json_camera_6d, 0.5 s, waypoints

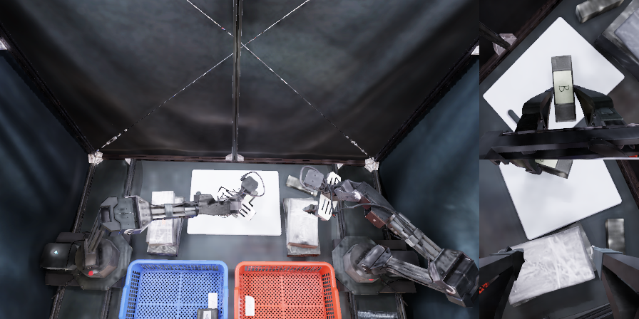R 230 133 1082, -46 23 86, 39 -82 43, 60. L 10 168 1247, 30 5 95, 75 60 -27, 41. Camera 1255, 3 -46 -89
{"right": {"position": [0.230, 0.133, 1.082], "rotation": [-0.797, -0.531, -0.288, 0.389, -0.815, 0.429], "gripper": 0.060}, "left": {"position": [0.010, 0.168, 1.247], "rotation": [0.585, -0.799, -0.139, 0.755, 0.599, -0.268], "gripper": 0.041}}

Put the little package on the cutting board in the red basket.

{"right": {"position": [0.230, 0.134, 1.082], "rotation": [-0.798, -0.530, -0.287, 0.387, -0.816, 0.429], "gripper": 0.060}, "left": {"position": [0.078, 0.294, 1.091], "rotation": [0.781, -0.565, -0.266, 0.442, 0.802, -0.402], "gripper": 0.000}}
